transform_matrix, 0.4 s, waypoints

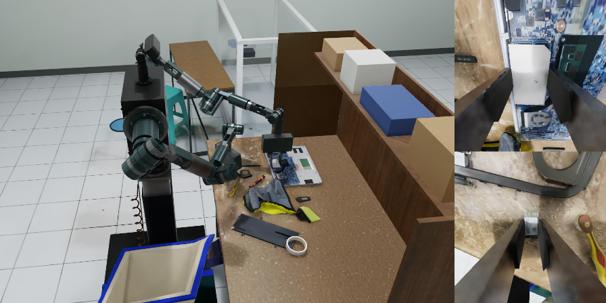R 361 92 23, 9 6 -99, 50 -87 -1, 15. L 607 144 35, -1 -2 -100, 100 -2 -1, 39. Camera 112 -1552 1294, 12 82 -56, 99 -14 0
right matrix: 0.863 0.496 0.092 0.361 0.492 -0.868 0.064 0.092 0.111 -0.010 -0.994 0.023; gripper: 0.015
left matrix: 0.022 1.000 -0.011 0.607 1.000 -0.023 -0.020 0.144 -0.020 -0.011 -1.000 0.035; gripper: 0.039

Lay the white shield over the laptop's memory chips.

right matrix: 0.862 0.499 0.089 0.360 0.494 -0.867 0.067 0.092 0.111 -0.014 -0.994 0.018; gripper: 0.012
left matrix: 0.028 1.000 -0.002 0.609 1.000 -0.028 0.001 0.149 0.000 -0.002 -1.000 0.032; gripper: 0.036
